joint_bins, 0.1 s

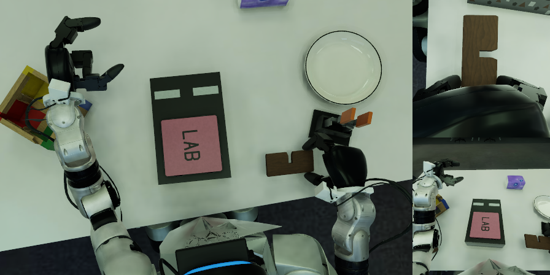R joints 49 -34 -40 -51 -15 14 29, 156 -239 57, 19 55 -81, 98 -6 18, 50, tips -31 55 130, -31 111 124, -56 44 53. L joints -44 27 8 1 -7 44 -10, 416 126 223, 29 -96 3, 91 28 32, 73, tips 30 42 122, 35 129 125, 53 41 49. Camera 154 -9 780, 12 -2 -99, -16 -99 0

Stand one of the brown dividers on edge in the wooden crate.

122 127 134 126 128 130 127 99 128 128 128 128 128 128 128 128 128 120 135 124 132 128 137 123 168 128 128 128 128 128 128 128 128 128
